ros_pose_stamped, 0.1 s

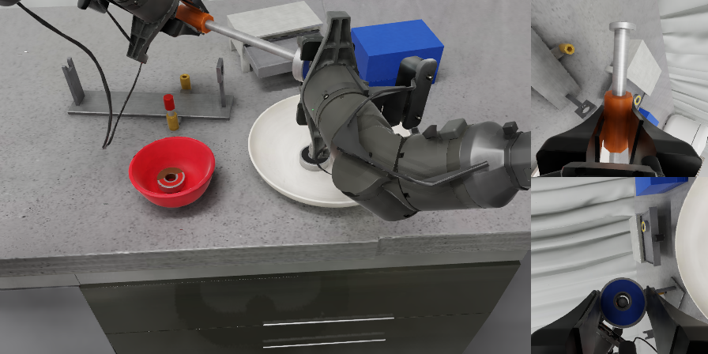R 355 -101 158, 98 14 -16, -17 8 -98, 48. L 489 44 148, 54 -46 -70, 54 -45 71, 24. Camera -133 -34 480, 69 -1 -72, -4 -100 -2
right_pose: {position: {x: 0.3551, y: -0.1015, z: 0.1578}, orientation: {x: -0.549, y: 0.526, z: -0.400, w: 0.511}}
right_gripper: {position: 0.0476}
left_pose: {position: {x: 0.4891, y: 0.0440, z: 0.1482}, orientation: {x: 0.837, y: 0.390, z: 0.159, w: 0.350}}
left_gripper: {position: 0.0239}

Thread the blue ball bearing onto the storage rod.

right_pose: {position: {x: 0.3550, y: -0.1013, z: 0.1578}, orientation: {x: -0.549, y: 0.526, z: -0.400, w: 0.511}}
right_gripper: {position: 0.0035}
left_pose: {position: {x: 0.4870, y: 0.0408, z: 0.1490}, orientation: {x: 0.838, y: 0.386, z: 0.158, w: 0.351}}
left_gripper: {position: 0.0000}
